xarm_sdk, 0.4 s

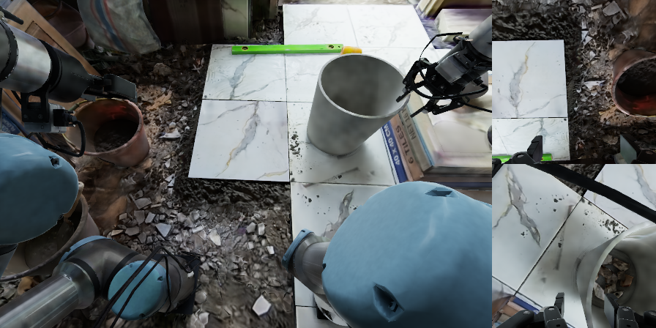R 463 -384 332, 5 13 -99, 83 55 12, 48. L 374 317 431, 49 -1 -87, 0 100 -1, 87. Camera 68 9 770, 43 5 -90, 6 -100 -2
right.set_servo_cartesian([463.3, -384.0, 332.1, 173.1, -4.7, 124.1])
right.set_gripper_position(466)
left.set_servo_cartesian([373.9, 316.9, 431.2, -179.5, 29.5, -179.7])
left.set_gripper_position(845)

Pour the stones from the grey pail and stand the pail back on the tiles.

right.set_servo_cartesian([474.5, -391.1, 312.2, 173.8, -6.6, 120.8])
right.set_gripper_position(468)
